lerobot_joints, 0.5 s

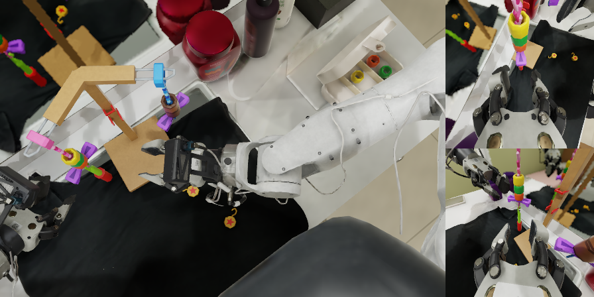R joints -10 -40 -17 -123 -19 29 -10, 409 22 217, 65 75 -16, 76 -65 1, 41. L joints -32 -28 46 -101 13 -30 -4, 458 178 215, 31 -73 -61, -93 -38 -2, 41. Camera 211 -7 980, 17 -13 -98, -61 -79 0
{"right_j1.pos": -10.2, "right_j2.pos": -39.6, "right_j3.pos": -17.4, "right_j4.pos": -123.2, "right_j5.pos": -19.4, "right_j6.pos": 29.1, "right_j7.pos": -9.6, "right_grip.pos": 34, "left_j1.pos": -32.1, "left_j2.pos": -27.9, "left_j3.pos": 46.1, "left_j4.pos": -101.4, "left_j5.pos": 12.5, "left_j6.pos": -30.5, "left_j7.pos": -3.8, "left_grip.pos": 34}

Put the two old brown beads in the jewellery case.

{"right_j1.pos": -8.2, "right_j2.pos": -26.3, "right_j3.pos": -26.6, "right_j4.pos": -129.0, "right_j5.pos": -20.9, "right_j6.pos": 20.2, "right_j7.pos": -18.9, "right_grip.pos": 35, "left_j1.pos": -32.1, "left_j2.pos": -27.9, "left_j3.pos": 46.1, "left_j4.pos": -101.4, "left_j5.pos": 12.5, "left_j6.pos": -30.5, "left_j7.pos": -3.8, "left_grip.pos": 35}
